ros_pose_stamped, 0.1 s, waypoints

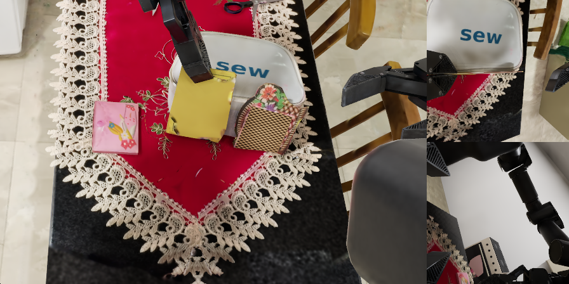R 353 -132 159, -37 93 -2, 84 32 -43, 99. L 462 47 109, -38 -44 -82, -93 19 32, 1. Camera 1 196 697, 50 -22 -84, -12 -98 18
right_pose: {position: {x: 0.3534, y: -0.1324, z: 0.1593}, orientation: {x: -0.521, y: -0.486, z: -0.258, w: 0.652}}
right_gripper: {position: 0.0990}
left_pose: {position: {x: 0.4621, y: 0.0468, z: 0.1092}, orientation: {x: 0.634, y: -0.712, z: 0.040, w: 0.299}}
left_gripper: {position: 0.0012}

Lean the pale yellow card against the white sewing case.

right_pose: {position: {x: 0.3533, y: -0.1322, z: 0.1592}, orientation: {x: -0.518, y: -0.487, z: -0.258, w: 0.654}}
right_gripper: {position: 0.0980}
left_pose: {position: {x: 0.4617, y: 0.0461, z: 0.1069}, orientation: {x: 0.631, y: -0.713, z: 0.042, w: 0.301}}
left_gripper: {position: 0.0222}
